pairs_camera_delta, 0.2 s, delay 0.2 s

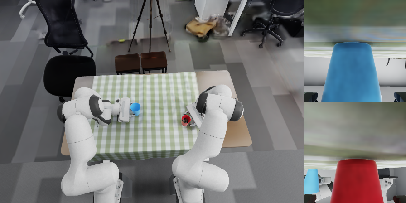R 269 139 1312, -90 44 3, 38 80 -47, 78. L -141 65 1347, 99 1 10, -4 -86 50, 78. Camera 1261, -2 -49 -87

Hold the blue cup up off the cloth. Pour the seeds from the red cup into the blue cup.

R: position x=-10 y=+6 z=-2 rotation rx=+1.1 ry=+1.0 rz=-1.1 grip=-12 | L: position x=+13 y=+6 z=+4 rotation rx=+0.6 ry=-1.5 rz=+0.6 grip=-15
